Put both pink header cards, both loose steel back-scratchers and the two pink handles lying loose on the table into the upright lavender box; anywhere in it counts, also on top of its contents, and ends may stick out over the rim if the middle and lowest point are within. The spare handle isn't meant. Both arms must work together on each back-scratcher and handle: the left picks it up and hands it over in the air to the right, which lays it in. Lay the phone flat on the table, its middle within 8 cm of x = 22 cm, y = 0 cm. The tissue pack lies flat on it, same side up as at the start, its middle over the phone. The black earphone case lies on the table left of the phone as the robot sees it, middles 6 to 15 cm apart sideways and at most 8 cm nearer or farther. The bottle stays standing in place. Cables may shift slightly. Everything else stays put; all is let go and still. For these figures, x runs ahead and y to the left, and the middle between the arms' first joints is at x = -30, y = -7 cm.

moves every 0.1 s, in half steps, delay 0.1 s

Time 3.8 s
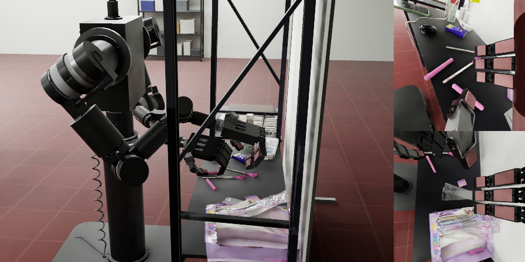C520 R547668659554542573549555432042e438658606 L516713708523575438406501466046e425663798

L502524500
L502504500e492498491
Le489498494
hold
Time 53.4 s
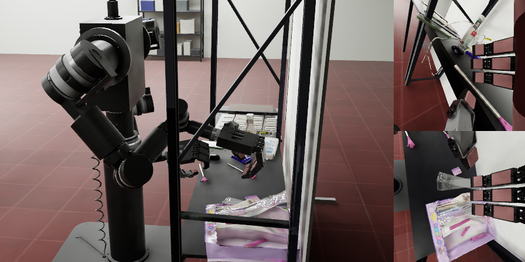C520 R547672643566540564542551425033e442657588 L504724745558562447419543461033e410663802

Re500500500 L500500500510496498495e501496484
Re500500500 L502500500502500500492e504502501
Re500500500 Le506504511
Re500500500 Le508504511
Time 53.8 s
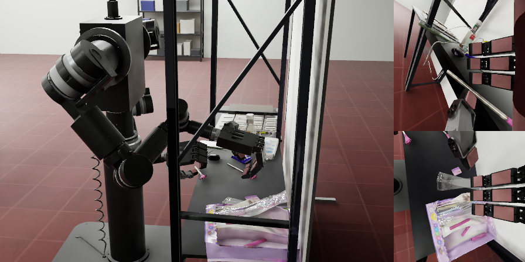C520 R547672643566540564542551425033e442657588 L504724745560564452420547462023e410662798

L500500500506498499500
Re500500500 L500500500506498499500e507500494
Re500500500 Le511504506
Re500500500 Le514504509
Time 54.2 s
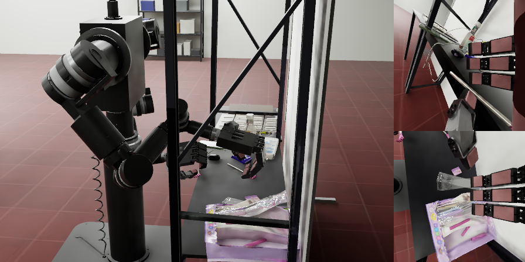C520 R547672643566540564542551425033e442657588 L503724745561565454421548462022e411663798

hold
hold
hold
hold
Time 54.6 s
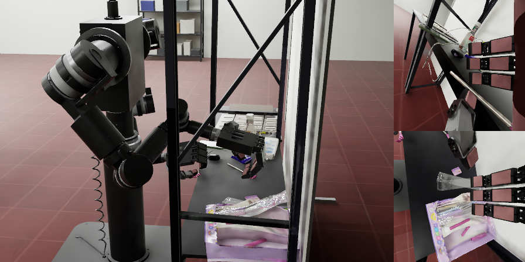C520 R547672643566540564542551425033e442657588 L504724745561564454421548462022e412663799

hold
hold
hold
L500500500500500500492
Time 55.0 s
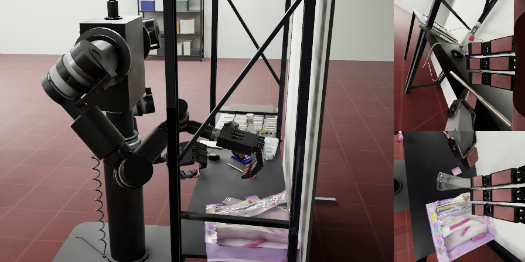C520 R547672643566540564542551425033e442657588 L504724745561564454421548462022e412663799

L500500500500500500492
L500500500500500500496
L500500500500500500493e491496487
L500500500500500500506e491496487
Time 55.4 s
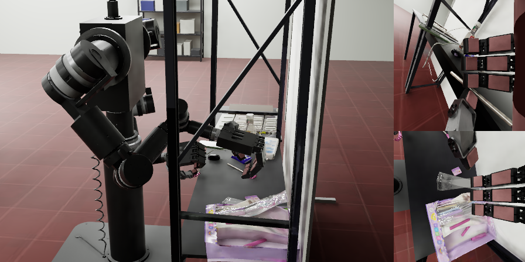C520 R547672643566540564542551425033e442657588 L504724745561564454421548462004e412663799

hold
L500500500500500500505
hold
L500500500500500500505
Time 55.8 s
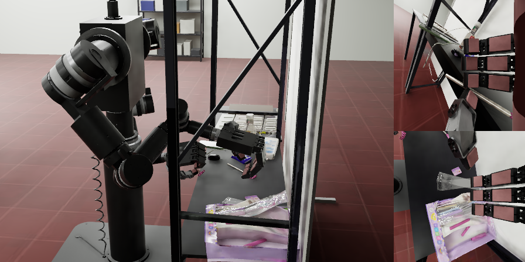C520 R547672643566540564542551425033e442657588 L504724745561565454421548462004e411663798

L498500500500500500505
hold
hold
hold
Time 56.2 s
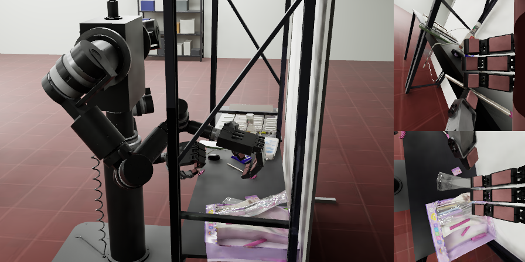C520 R547672643566540564542551425033e442657588 L503724745561565454421548462004e411663798

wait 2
R485510509500492498514
R471518516499482496514
R440538526496464491540
R414554540493450485540
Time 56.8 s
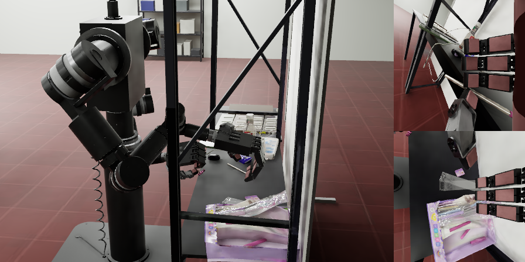C520 R542674646559538571552549430059e437658582 L503724745561565454421548462004e411663798

R402564540491446485540
R400564542489444486532
R400564542489444486514
R400564542491444485500
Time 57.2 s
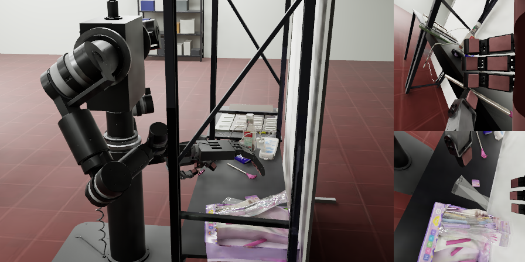C520 R522686657530537588582538456116e423658563 L503724745561565454421548462004e411663798

R402564540491444485500e427500470
R402566542491444485500e409512504
R411560542493450487500
R447538523494472493500
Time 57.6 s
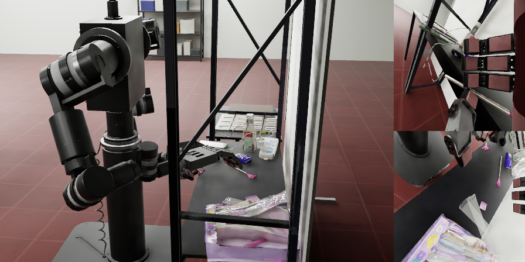C520 R501698668495541591597525494117e408658559 L503724745561565454421548462004e411663798

R445542521495474495500
R441544540496468491500
R450542547499476494500
R471534549500488498500
